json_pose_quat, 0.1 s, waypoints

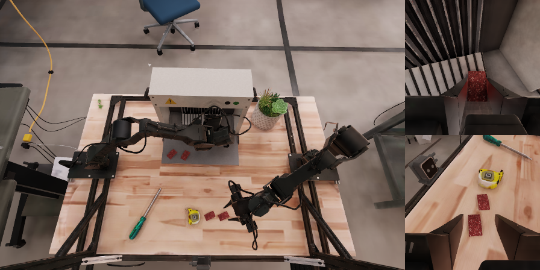R -204 -102 68, -25 72 -65, 94 33 0, 42. L 167 -56 107, 75 -26 -61, -33 -94 1, 25. Camera -257 7 932, 41 0 -91, 1 -100 1
{"right": {"position": [-0.204, -0.102, 0.068], "rotation": [0.343, -0.523, -0.741, -0.243], "gripper": 0.042}, "left": {"position": [0.167, -0.056, 0.107], "rotation": [0.076, 0.885, -0.149, 0.434], "gripper": 0.025}}

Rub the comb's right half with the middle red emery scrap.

{"right": {"position": [-0.204, -0.102, 0.067], "rotation": [0.343, -0.521, -0.743, -0.242]}, "left": {"position": [0.169, -0.023, 0.105], "rotation": [0.074, 0.886, -0.149, 0.434], "gripper": 0.000}}
